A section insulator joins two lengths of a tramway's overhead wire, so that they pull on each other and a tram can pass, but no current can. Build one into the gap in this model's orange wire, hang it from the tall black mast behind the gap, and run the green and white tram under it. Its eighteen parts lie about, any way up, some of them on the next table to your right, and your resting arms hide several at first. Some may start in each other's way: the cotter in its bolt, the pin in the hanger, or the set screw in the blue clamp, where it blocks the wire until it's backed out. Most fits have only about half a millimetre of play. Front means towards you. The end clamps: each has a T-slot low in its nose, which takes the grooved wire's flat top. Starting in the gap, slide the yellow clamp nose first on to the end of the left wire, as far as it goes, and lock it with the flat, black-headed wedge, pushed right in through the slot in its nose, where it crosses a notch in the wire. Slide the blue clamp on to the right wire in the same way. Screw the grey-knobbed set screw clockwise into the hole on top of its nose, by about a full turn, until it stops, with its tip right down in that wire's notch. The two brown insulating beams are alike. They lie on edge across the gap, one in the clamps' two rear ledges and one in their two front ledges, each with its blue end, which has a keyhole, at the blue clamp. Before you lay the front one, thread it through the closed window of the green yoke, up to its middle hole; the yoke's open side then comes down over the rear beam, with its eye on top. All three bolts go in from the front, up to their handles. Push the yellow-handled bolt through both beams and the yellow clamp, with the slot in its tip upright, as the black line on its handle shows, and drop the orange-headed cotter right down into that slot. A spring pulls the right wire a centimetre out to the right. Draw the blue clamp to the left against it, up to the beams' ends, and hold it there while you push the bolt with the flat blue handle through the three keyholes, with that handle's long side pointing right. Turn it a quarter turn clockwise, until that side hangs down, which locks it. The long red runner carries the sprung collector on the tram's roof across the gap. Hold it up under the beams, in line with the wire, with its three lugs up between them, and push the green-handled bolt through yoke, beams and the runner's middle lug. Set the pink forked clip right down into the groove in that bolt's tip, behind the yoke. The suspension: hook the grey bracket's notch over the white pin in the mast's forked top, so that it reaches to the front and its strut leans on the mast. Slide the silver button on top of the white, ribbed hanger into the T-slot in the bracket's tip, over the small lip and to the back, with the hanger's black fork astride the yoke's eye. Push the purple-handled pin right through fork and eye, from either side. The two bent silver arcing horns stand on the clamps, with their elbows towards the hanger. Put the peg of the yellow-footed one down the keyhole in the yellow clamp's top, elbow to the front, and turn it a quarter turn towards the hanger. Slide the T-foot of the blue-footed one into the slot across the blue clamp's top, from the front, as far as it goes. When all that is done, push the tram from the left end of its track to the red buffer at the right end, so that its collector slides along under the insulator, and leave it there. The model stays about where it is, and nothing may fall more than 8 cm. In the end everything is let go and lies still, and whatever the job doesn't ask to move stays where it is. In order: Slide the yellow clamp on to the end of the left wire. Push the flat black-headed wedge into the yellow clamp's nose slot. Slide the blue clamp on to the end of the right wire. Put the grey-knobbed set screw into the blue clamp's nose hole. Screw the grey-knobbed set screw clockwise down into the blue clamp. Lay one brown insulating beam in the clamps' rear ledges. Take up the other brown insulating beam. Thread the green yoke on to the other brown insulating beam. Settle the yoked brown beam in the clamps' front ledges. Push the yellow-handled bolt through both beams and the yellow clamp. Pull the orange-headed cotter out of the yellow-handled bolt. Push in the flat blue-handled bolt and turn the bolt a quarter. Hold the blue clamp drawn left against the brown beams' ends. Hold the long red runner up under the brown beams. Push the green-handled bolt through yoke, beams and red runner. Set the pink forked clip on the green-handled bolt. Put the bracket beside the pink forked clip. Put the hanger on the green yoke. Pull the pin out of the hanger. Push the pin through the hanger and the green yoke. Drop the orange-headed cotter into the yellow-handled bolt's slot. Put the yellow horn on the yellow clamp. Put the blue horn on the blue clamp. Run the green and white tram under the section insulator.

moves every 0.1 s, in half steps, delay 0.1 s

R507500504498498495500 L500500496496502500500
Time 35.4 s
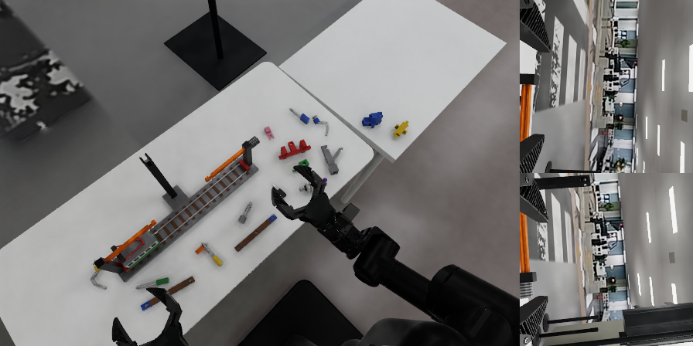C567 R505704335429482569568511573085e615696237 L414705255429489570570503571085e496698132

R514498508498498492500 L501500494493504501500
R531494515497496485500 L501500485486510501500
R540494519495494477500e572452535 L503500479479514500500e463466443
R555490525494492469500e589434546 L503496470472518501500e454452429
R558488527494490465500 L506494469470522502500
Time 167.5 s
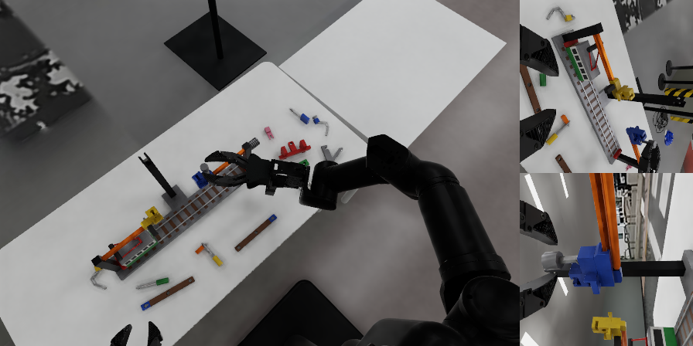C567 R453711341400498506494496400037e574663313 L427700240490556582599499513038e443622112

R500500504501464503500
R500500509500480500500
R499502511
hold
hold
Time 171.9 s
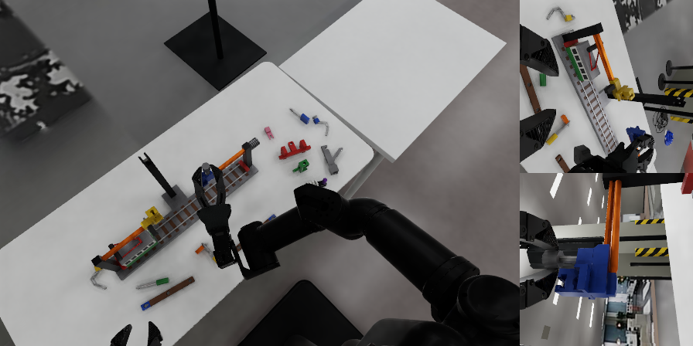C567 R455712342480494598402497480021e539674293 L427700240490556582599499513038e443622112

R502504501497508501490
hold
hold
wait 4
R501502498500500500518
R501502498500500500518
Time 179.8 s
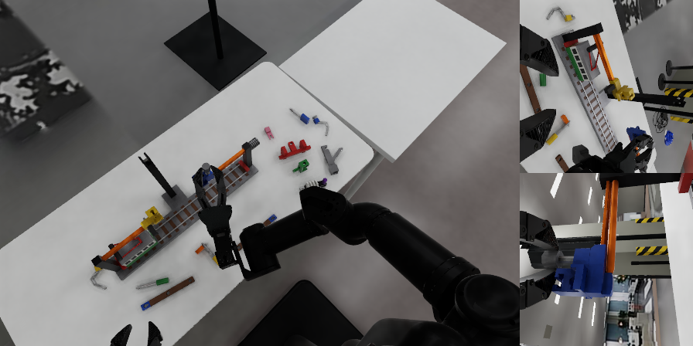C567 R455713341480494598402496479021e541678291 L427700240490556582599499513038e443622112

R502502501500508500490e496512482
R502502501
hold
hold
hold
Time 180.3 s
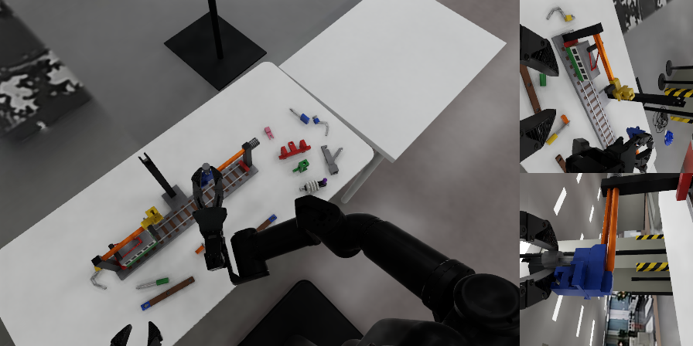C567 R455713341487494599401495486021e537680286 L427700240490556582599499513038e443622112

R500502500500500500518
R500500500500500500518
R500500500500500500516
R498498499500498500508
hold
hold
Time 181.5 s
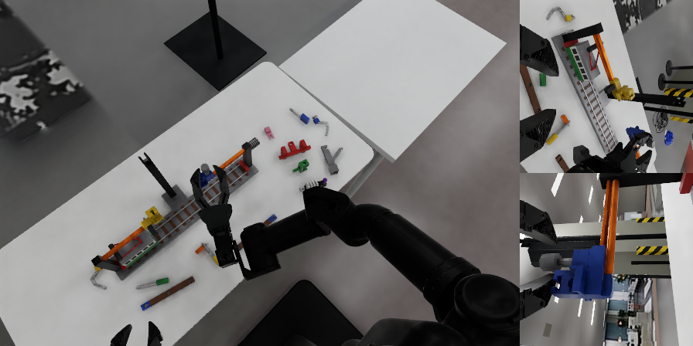C567 R455713342472494596404497472037e545678293 L427700240490556582599499513038e443622112

R499500497499460502500e574496543
R501500498502460501500e574494536
R506502501499462502500
R504502500500462500500
R504500500500462500500
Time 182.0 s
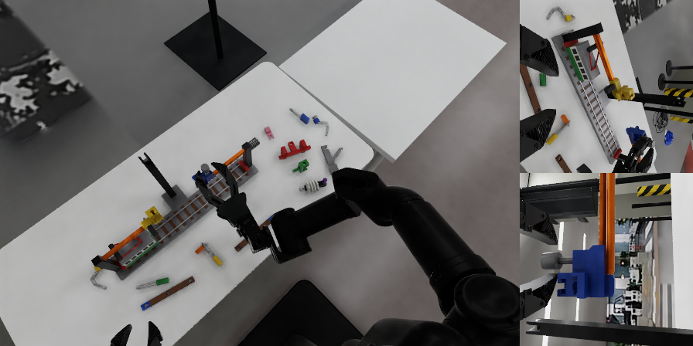C567 R454713342440493579421497439037e562676303 L427700240490556582599499513038e443622112

R504500500500462500500
R505500503500462500500
R503500504502462501500
R504500505502464501500
R506500506502464501500
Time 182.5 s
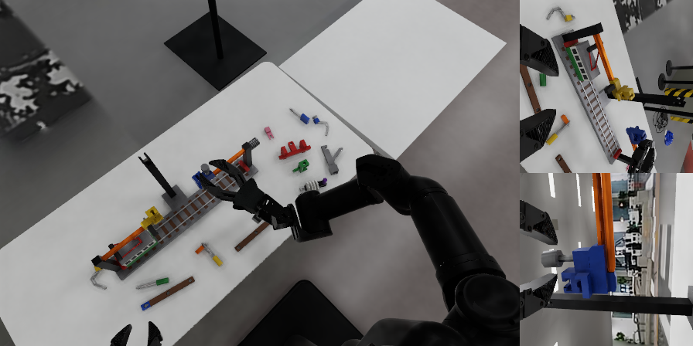C567 R454713341415492553447497415037e573672308 L427700240490556582599499513038e443622112

R503498506502462501500
R504498509502464501500
R505500507502464501500
R505498507502464501500
R504500509502464501500
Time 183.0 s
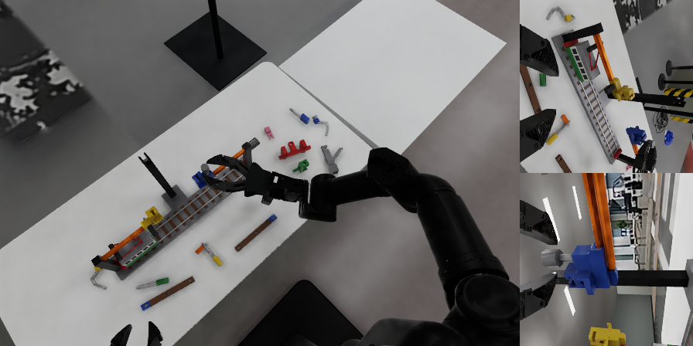C567 R454713340402491520481497402037e576671309 L427700240490556582599499513038e443622112

R501498507502464501500
R499500506503464499500
R500498509502464501500
R499498511502482501500
R499500511
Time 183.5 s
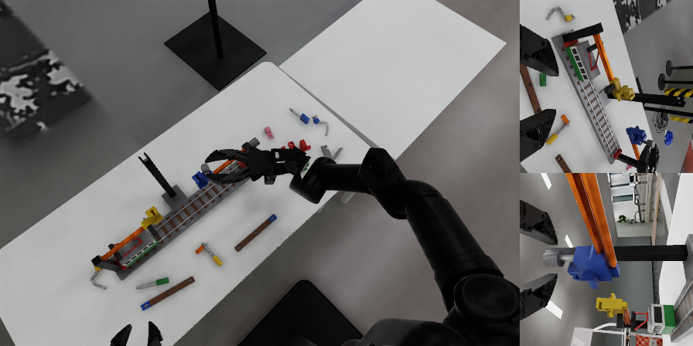C567 R454712340401491487514498401037e570674307 L427700240490556582599499513038e443622112

hold
hold
hold
R501502498
R502502496503500499500
R500502496
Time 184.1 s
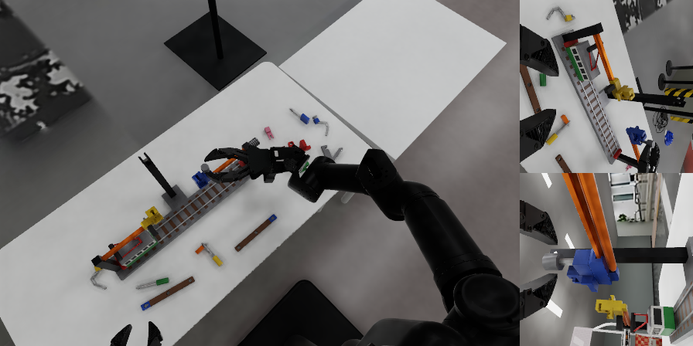C567 R454712341401491487514499401037e568674306 L427700240490556582599499513038e443622112

R498502495504498502500
R497500496504498502463
R499500497502500501463
R500498500500500500470
R498498499500500500480
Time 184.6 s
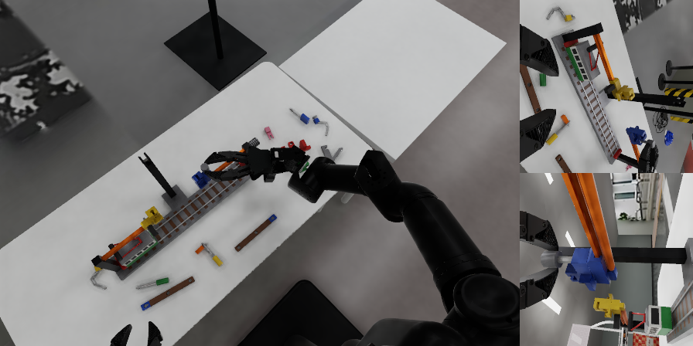C567 R454713340401491486514501401021e568675305 L427700240490556582599499513038e443622112

R498498499500500500480
R498498499500500500480
hold
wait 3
R500498500500516500490
R499498502499532502490
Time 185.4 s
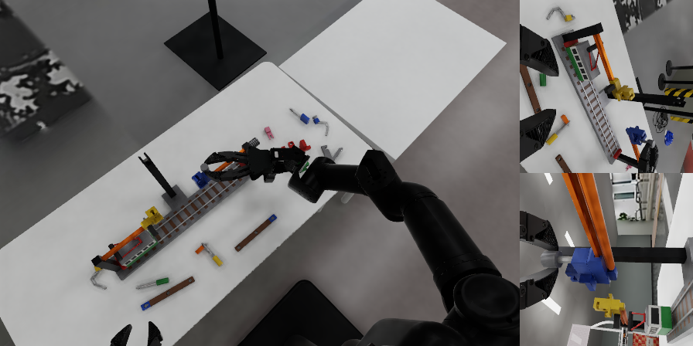C567 R454713340401491486514501401021e568675306 L427700240490556582599499513038e443622112

R501498498499536502490
R501498498499536502490
R501498498499536502490
R501500498499536502490
R501500498497536501490
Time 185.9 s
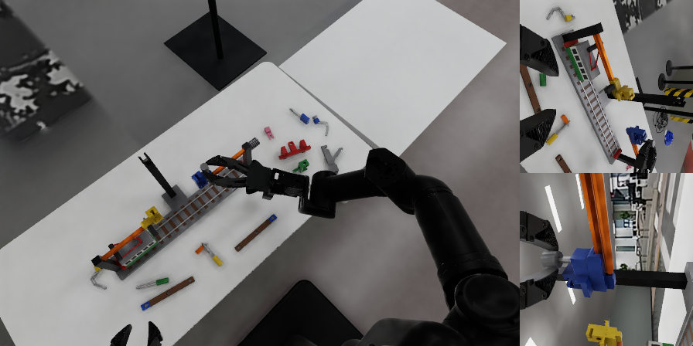C567 R454713341403490521479501402021e575671309 L427700240490556582599499513038e443622112

R500500500497536501490
R499498497500536500490
R500500500500536500490
R498500499499536502490
R500500500499536502490
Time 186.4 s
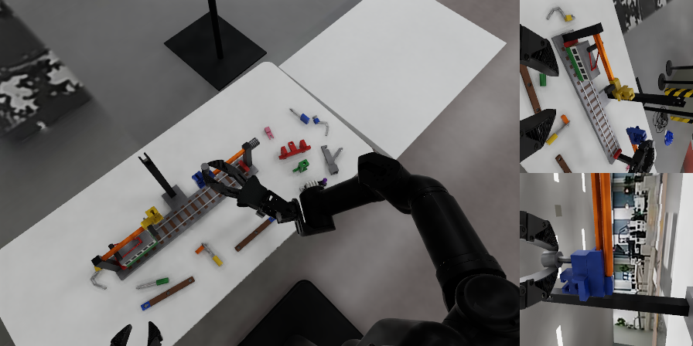C567 R454713341415490552448501415021e572672308 L427700240490556582599499513038e443622112

R500500500499536502490
R500500500500536500490
R499502502500538500490
R499502502499538502490
R500500504499538502490
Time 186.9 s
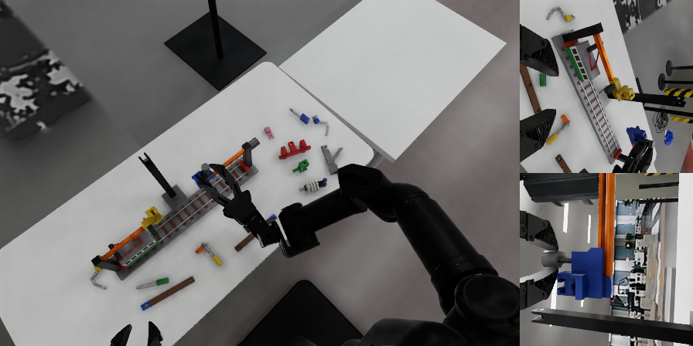C567 R454713341436489576423501436022e562675304 L427700240490556582599499513038e443622112

R501502503500538500490
R501502503500524500490
R501502503500508500490
hold
hold
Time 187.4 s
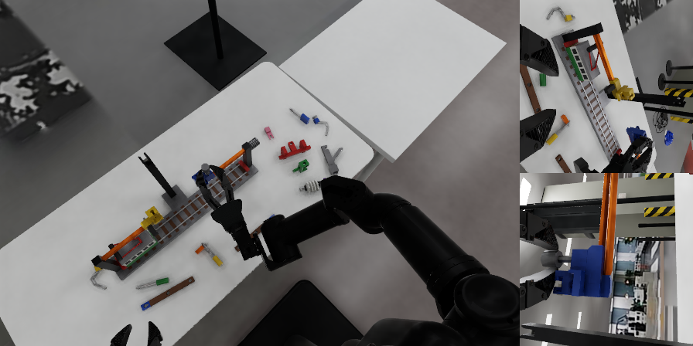C567 R454713341453489588412500453022e554678299 L427700240490556582599499513038e443622112

R501502503500500500514
R501502503500500500514
R501500503500500500513
R500502500500500500507
hold
hold
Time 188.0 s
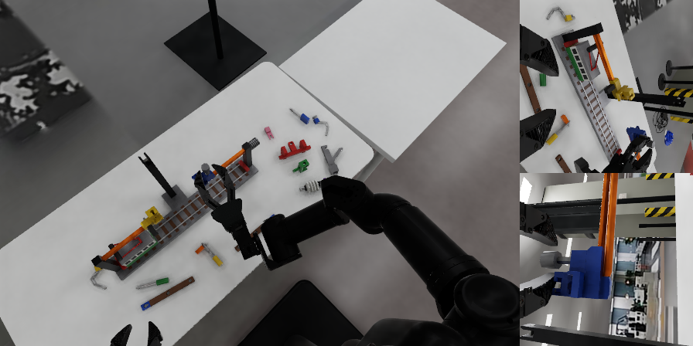C567 R455713342453489588412500453035e554678299 L427700240490556582599499513038e443622112

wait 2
R503500490
R509502484
R511504476
R513506480
R511504481
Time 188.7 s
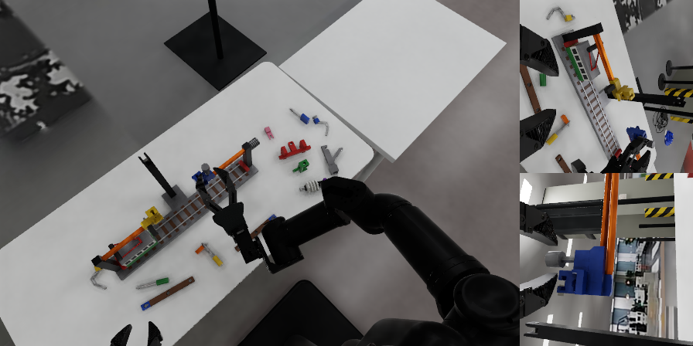C567 R456713338453489588412500453035e555679299 L427700240490556582599499513038e443622112

R510504485
R508504489e518514496
R508504490e520516493
R509504491
R508500489
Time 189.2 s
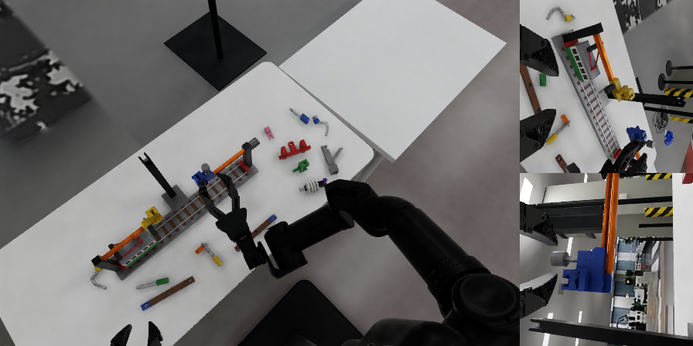C567 R458714335453489587412500453035e557680298 L427700240490556582599499513038e443622112

R506500494
hold
hold
hold
R502500501502496496500
R501498503505492496500
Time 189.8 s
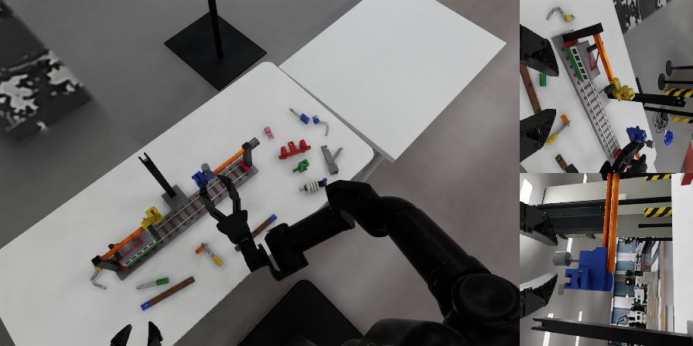C567 R459714334453489587412500452035e558681298 L427700240490556582599499513038e443622112

R500496504507486495500
R500494504510480494500
R502492508513474489500e548482529
R502492508514468487500e555474533
R507492513512468486500
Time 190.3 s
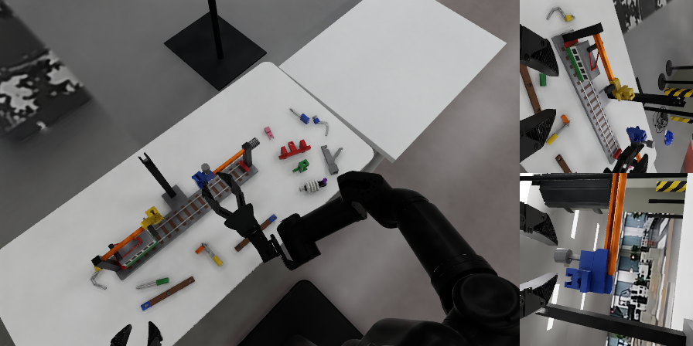C567 R458713334437486577422511438035e566677303 L427700240490556582599499513038e443622112

R504490509513468484500
R504490509512470482500
R504490509511470481500
R503490511509470480500
R505490512507470479500
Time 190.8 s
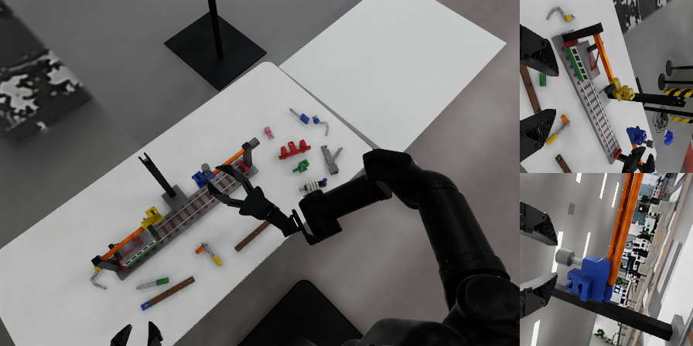C567 R459712336416491554446528421035e578667311 L427700240490556582599499513038e443622112

R505488512507472479500
R505488512505472478500
R503488511504472477500
R506488515502474476500
R504488514499474477500
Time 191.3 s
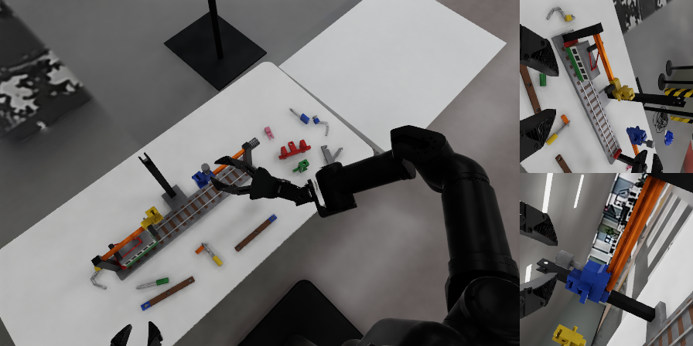C567 R460711338405508530475540411035e587654316 L427700240490556582599499513038e443622112

R504486514497474476500
R504486514497474476500
R505484516496476475500
R505486516493476476500
R504484518492476477500
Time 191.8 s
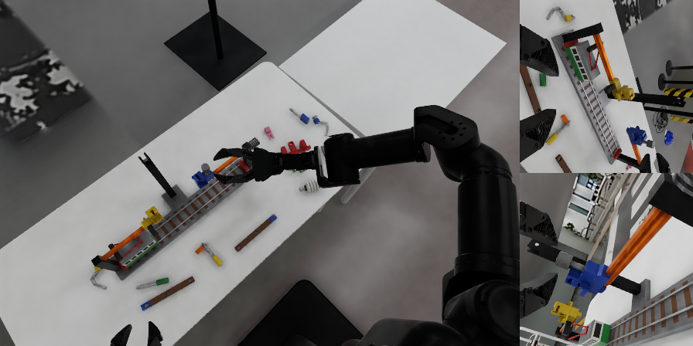C567 R461710340405531505507537407035e592644318 L427700240490556582599499513038e443622112

R506486519490478476500
R502484517488478475500
R500482516485478478500
R499482518484478480500
R501486519484480480500
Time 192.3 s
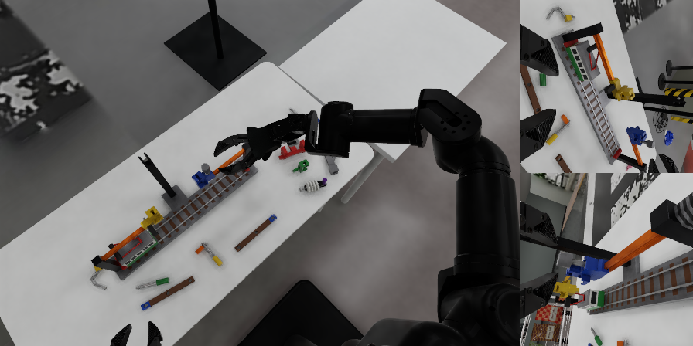C567 R463708343416550480534521408035e586638320 L427700240490556582599499513038e443622112

R499488518484480480500
R492494514484484484500
R485502510486488488500
R487512499493492492500
R486510497497496496500
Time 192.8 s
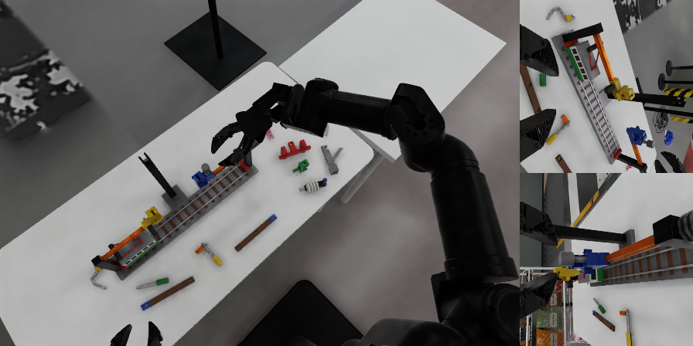C567 R462707344428557461550502413035e571639320 L427700240490556582599499513038e443622112

R489508494
R489508494496498498500
R490508492
R489506492
R492504493
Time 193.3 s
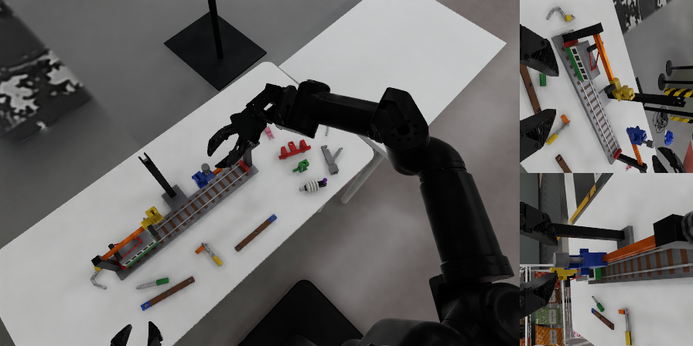C567 R459709343430558458551500414035e565641319 L427700240490556582599499513038e443622112

R495502497
hold
hold
R497498496
R497498496
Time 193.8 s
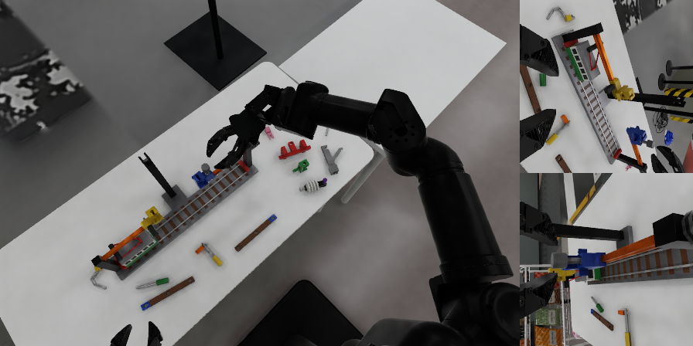C567 R459710343430558458551500414035e564641318 L427700240490556582599499513038e443622112

R499498497
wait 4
R496502498
R493504496
R488508493
R488510493
R491508495502502501500
R493506496
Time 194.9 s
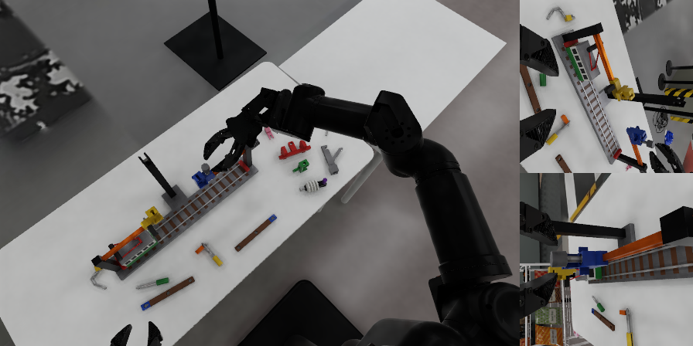C567 R456711341430558458551500414035e563642318 L427700240490556582599499513038e443622112

R492508493
R493510496
R491510495
R491508495
R494504499502500501465
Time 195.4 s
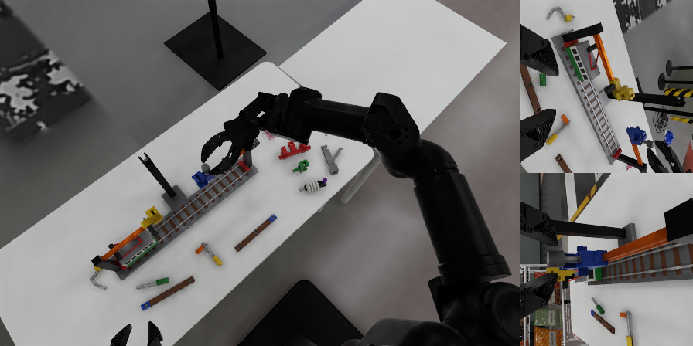C567 R454712340430558459551500414035e562643318 L427700240490556582599499513038e443622112

R497504501502500501465
R501502503500500500472
R500502500500500500479
R499502502500500500479
R501502503500500500479
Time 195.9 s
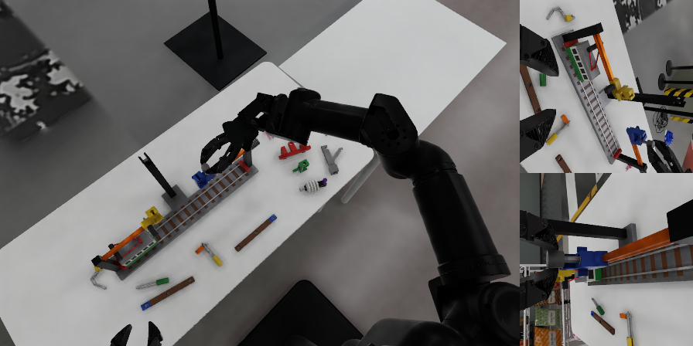C567 R454713340430558459551501414022e562643318 L427700240490556582599499513038e443622112

hold
hold
hold
hold
R500502500501516498490
R499502502501532498490
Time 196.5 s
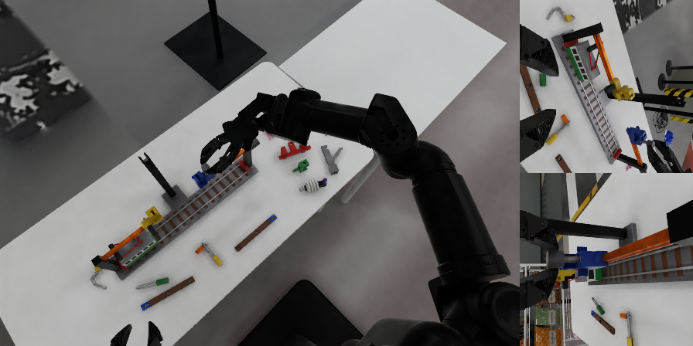C567 R453713340429557460550501413022e563643318 L427700240490556582599499513038e443622112

R504502502501538498490
R504502500501538498490
R504500500501538498490
R504500502500538500490
R503500499500538500490
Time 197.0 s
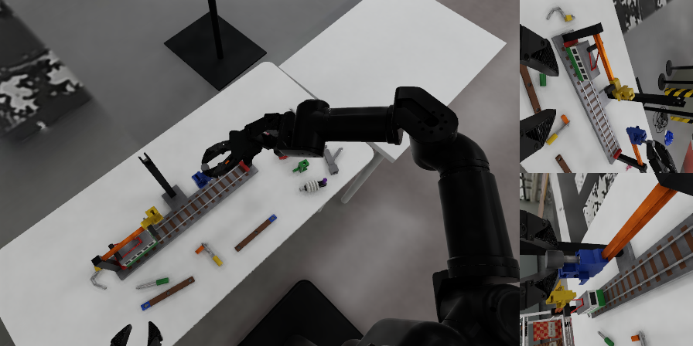C567 R453713340420558483522501402023e576637320 L427700240490556582599499513038e443622112

R504500497501536498490
R504500497501536498490
R505500498500536500490
R505500498500536500490
R504500497500538500490
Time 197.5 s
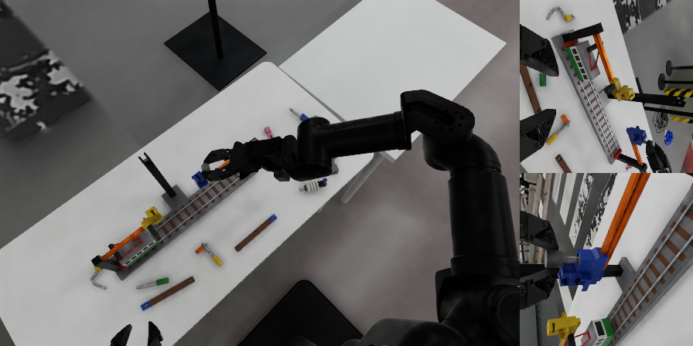C567 R453713341420558514484501401021e581637320 L427700240490556582599499513038e443622112

R504500497500538500490
R504502497498536499490
R504502497498536499490
R502502496500536500490
R502502496500538500490
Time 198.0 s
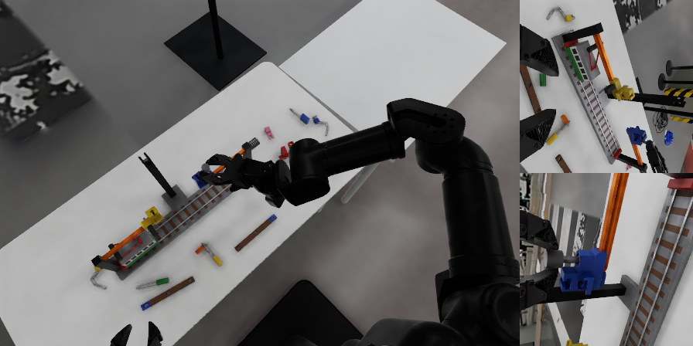C567 R453713341429558540451502413022e578640320 L427700240490556582599499513038e443622112

R502502496498538499490e461510497
R503502495498536499490e455510496
R503504495500536500490
R501504494500536500490
R500504496498536499490
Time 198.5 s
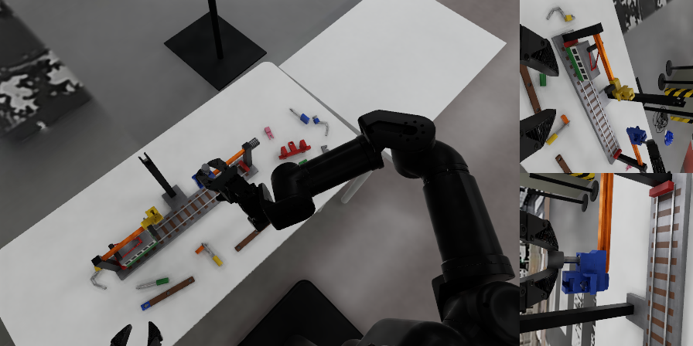C567 R454713342447558562425502434022e567644318 L427700240490556582599499513038e443622112

R500504496498536499490
R500504496500538500490
R499506497500522500490
R499506497498506499490
R501504498
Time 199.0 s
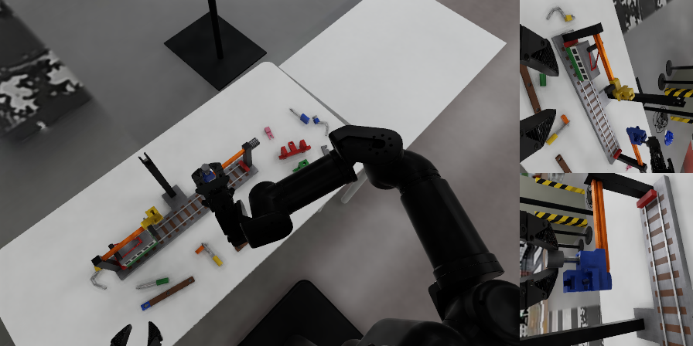C567 R454713342466558574410502457022e556649315 L427700240490556582599499513038e443622112

R501504498
R499504497
R499504497
R501504498
R501504498
R499504497
R499504497
R499504497
R501504498
R501504498
R499500497
R499498497
R499498497500500500515
R499498497500500500515
R499498497500500500513
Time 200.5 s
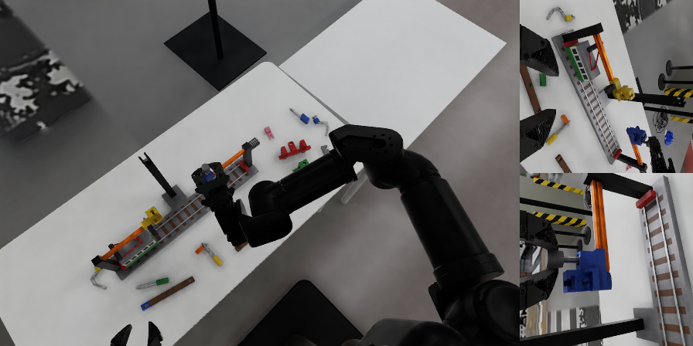C567 R454713342466559574410502457025e556649315 L427700240490556582599499513038e443622112

R498498499502500501507
hold
hold
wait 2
R501492494
R505488487
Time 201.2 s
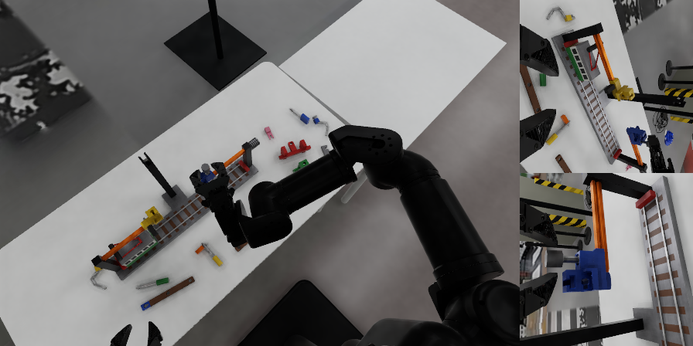C567 R454713341466558574410503457035e556649315 L427700240490556582599499513038e443622112

R510480478
R514474474
R512476479
R507480483
R503488495
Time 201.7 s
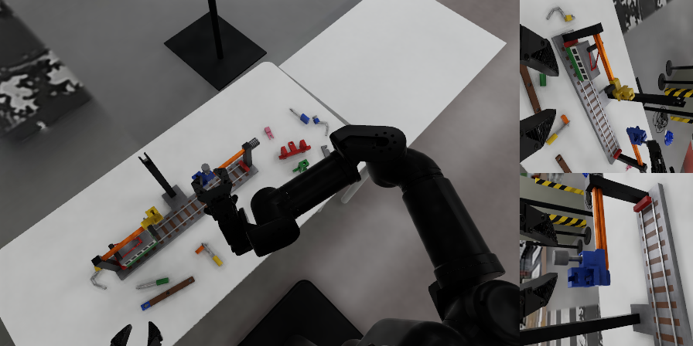C567 R457709335466558574410503457035e557648315 L427700240490556582599499513038e443622112

R500494500
R500496504
R500496504
R500496504
R501496503
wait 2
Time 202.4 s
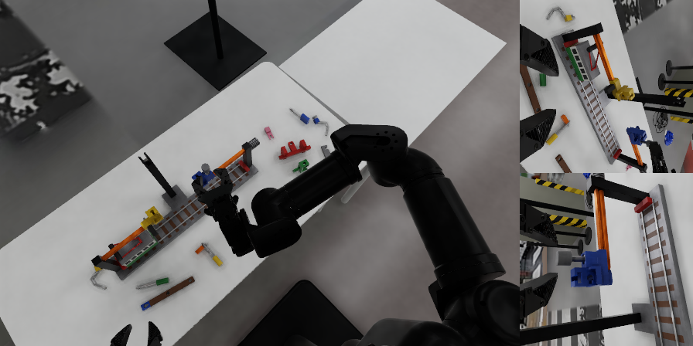C567 R457708335466558574410503457035e557647316 L427700240490556582599499513038e443622112

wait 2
R504504497496502500500
R507508495492506502500
R514516492486512504500
R522528485480516503500
R528534481475522504500
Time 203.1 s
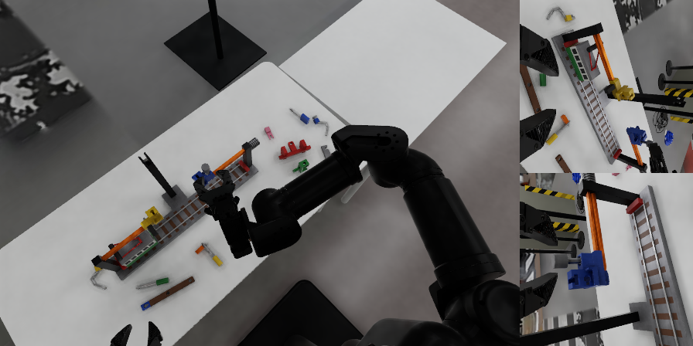C567 R459710334469563572407498462035e558649315 L427700240490556582599499513038e443622112

R532536479471524507500
R531536476471524507500
R533536477471526507500e507508499
R531538476471526507500e506504501
R531536481472524505500
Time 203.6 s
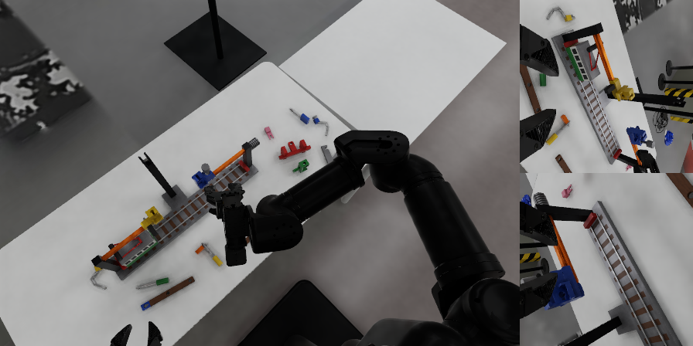C567 R467718329480578559402485486035e560653315 L427700240490556582599499513038e443622112

R532536479472524505500
R530536478471524507500
R531536476469524506500
R531536476469526506500
R530534478470526509500e522508501
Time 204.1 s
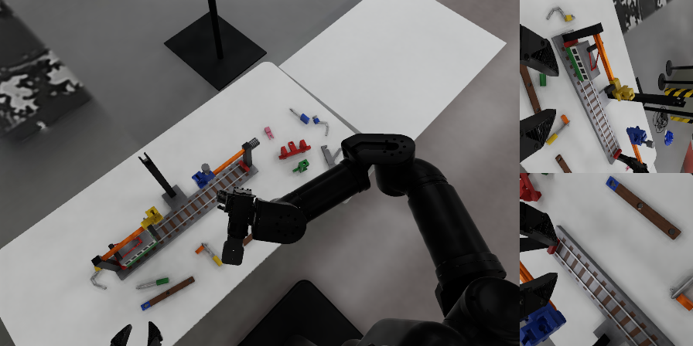C567 R475727324487590541403480513035e565657314 L427700240490556582599499513038e443622112

R531536476470526509500e524508502
R532534479474526506500
R530534478472524505500
R531536476471524507500
R531534481470526509500
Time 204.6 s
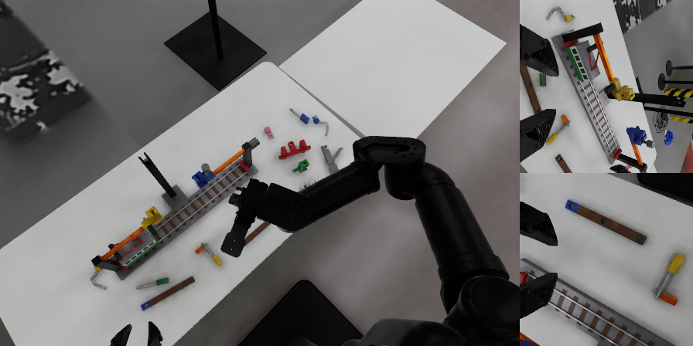C567 R483736318488597520410481540035e572661314 L427700240490556582599499513038e443622112

R531534476469526506500
R530532478471526507500
R530534478471526507500
R532536479471526507500
R526536482474522506500
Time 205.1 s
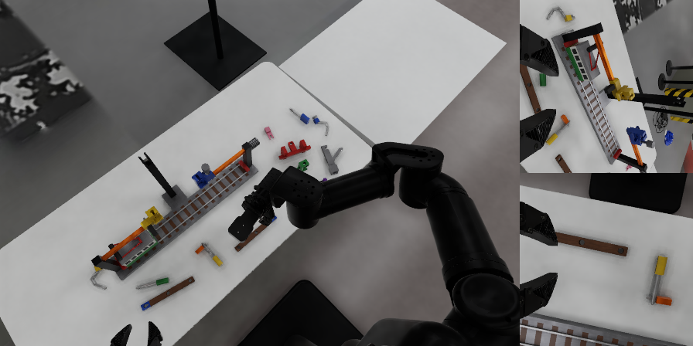C567 R490744312484599497423489563035e581667311 L427700240490556582599499513038e443622112

R523534487479518505500
R516528491486514504500
R511524492490510501500e511502497
R507522492493506501500e505500498
R505520498496504500500
